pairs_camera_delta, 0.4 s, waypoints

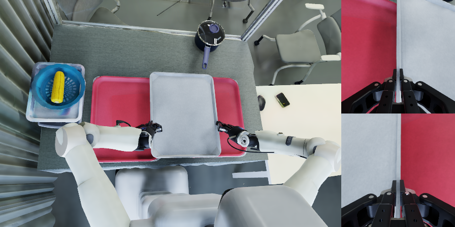R 244 51 1118, -46 -34 82, 85 10 51, 8. L -94 47 1050, 9 -33 94, 99 -9 -13, 8. Camera 1140, 19 -28 -94

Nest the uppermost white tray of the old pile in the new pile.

R: position x=+122 y=+0 z=+26 rotation rx=-0.1 ry=+0.3 rz=+0.4 grip=-8 | L: position x=+122 y=+1 z=+26 rotation rx=+0.0 ry=+0.2 rz=+0.1 grip=-8
